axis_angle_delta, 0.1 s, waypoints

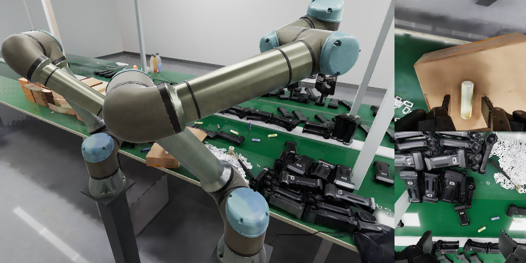R 374 -353 426, 48 2 -88, -3 100 1, 88. L 306 201 77, 26 4 -97, -16 99 0, 44. Camera -440 -410 710, 75 45 -49, 51 -86 0

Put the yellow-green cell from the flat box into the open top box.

left position: 0.0 0.1 -0.7; rotation: 0.12 -0.32 0.94 0.1; gripper: 0.0
